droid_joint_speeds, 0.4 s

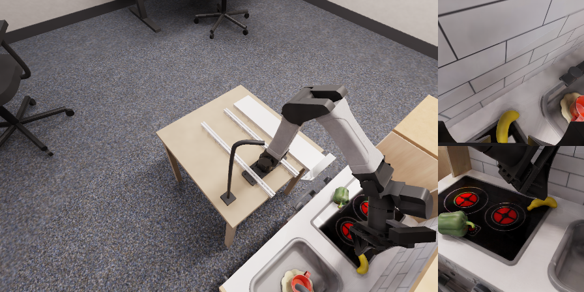R joints 8 94 61 -16 35 28, 404 -22 57, 62 -49 -61, -57 -82 7, 50. Camera 222 -416 743, -44 35 -83, 62 78 0

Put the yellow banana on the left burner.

[0.02, 0.07, 0.01, 0.02, 0.11, 0.20, 0.32]
